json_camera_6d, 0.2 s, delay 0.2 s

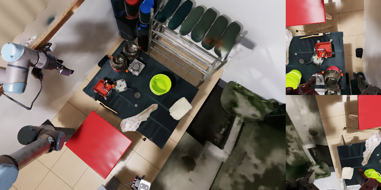R 34 418 829, 33 -10 94, -68 -71 16, 88. L -413 -153 970, 31 3 95, -73 -63 26, 87. Camera 1299, 0 -22 -98
{"right": {"position": [0.034, 0.418, 0.829], "rotation": [-0.651, 0.694, 0.307, -0.683, -0.712, 0.163], "gripper": 0.088}, "left": {"position": [-0.413, -0.153, 0.970], "rotation": [-0.605, 0.778, 0.169, -0.733, -0.628, 0.262], "gripper": 0.087}}

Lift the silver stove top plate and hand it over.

{"right": {"position": [0.034, 0.418, 0.829], "rotation": [-0.651, 0.694, 0.307, -0.683, -0.712, 0.163], "gripper": 0.088}, "left": {"position": [-0.294, -0.197, 1.086], "rotation": [-0.560, 0.823, -0.092, -0.811, -0.522, 0.264], "gripper": 0.087}}
